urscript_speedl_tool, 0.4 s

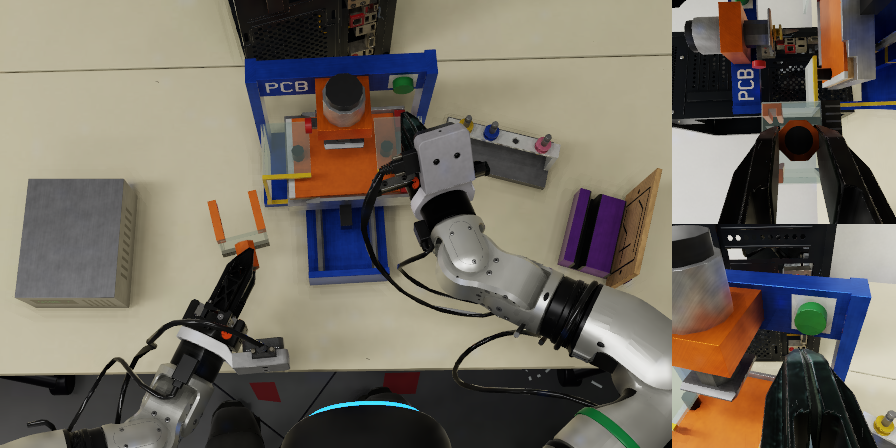R 75 747 329, -30 19 93, 95 0 31, 0. L -94 804 194, 41 4 91, -1 100 -4, 20. Camera 938, 0 96 28, 100 0 0

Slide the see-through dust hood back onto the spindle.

speedl(in_tool([0.005, 0.001, 0.001, 0.00, 0.00, -0.01]), a=5) # right
rq_move(255) # right
speedl(in_tool([0.091, -0.006, 0.074, 0.01, 0.25, -0.01]), a=5) # left
rq_move(255) # left
